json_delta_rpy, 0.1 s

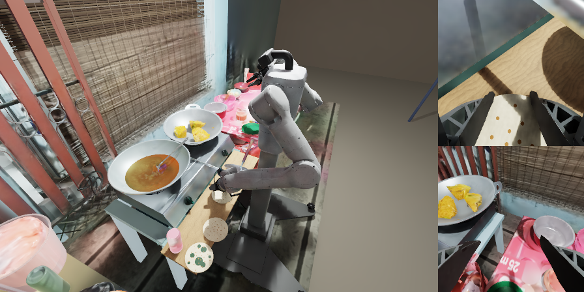R 261 -404 580, 76 29 -58, 37 -93 1, 82. L 191 237 218, 43 -39 -82, -68 -73 -1, 51. Camera -119 907 1103, 33 -71 -62, -91 -42 0

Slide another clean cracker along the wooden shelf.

{"left": {"position": {"x": -4.2, "y": 3.9, "z": 0.3}, "grip": 0.60}}
